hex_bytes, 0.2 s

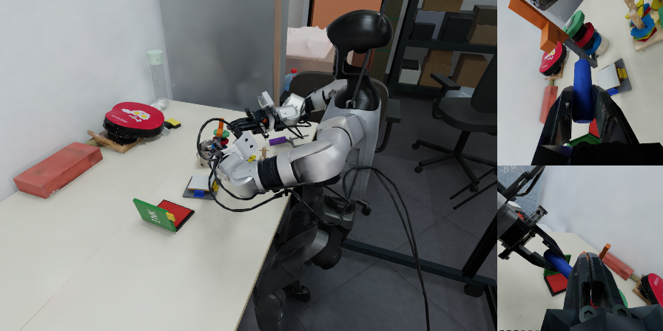R -43 377 722, -90 -4 -44, -39 -40 83, 1. L -84 434 670, -31 38 87, 57 81 -15, 20. Camera 627, 0 57 82, 100 0 0

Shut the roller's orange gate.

8158018E57FB8167F3FDB800800800800800800E82
